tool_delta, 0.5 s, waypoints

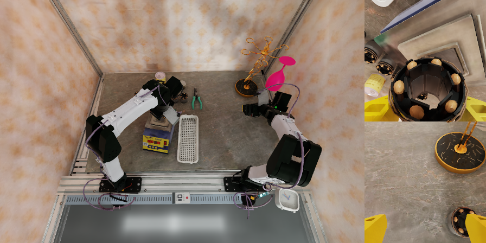R 379 714 498, -17 64 75, 97 -2 23, 77. L -101 677 438, -13 94 32, -64 17 -75, 49. Camera 852, 0 87 49, 100 0 0

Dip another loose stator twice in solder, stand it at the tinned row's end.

R460543520483492514501 L477508495502474513458
